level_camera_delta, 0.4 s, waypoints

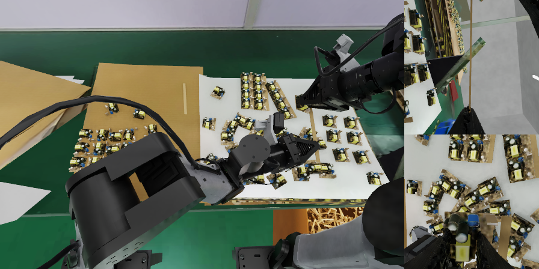R 250 364 296, -39 87 31, 91 41 -1, 23. L 265 411 203, 96 -4 28, 0 -99 -16, 2. Camera 523, 1 87 49, 100 -1 0

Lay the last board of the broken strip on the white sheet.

R513464473500495507477 L500501500500500501498
